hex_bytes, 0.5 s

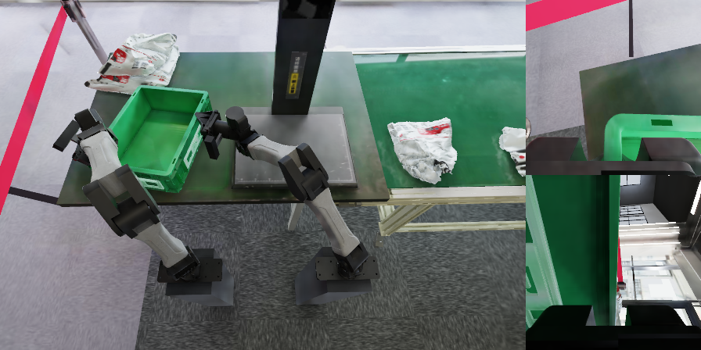R -221 769 648, -95 9 29, -7 -99 10, 5. L -511 793 431, -65 75 5, 18 9 98, 15. Camera 914, 1 88 47, 100 -1 0

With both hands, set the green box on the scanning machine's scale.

8D5AF26676F670176EFFF8A08416AB73F8038B8FFF
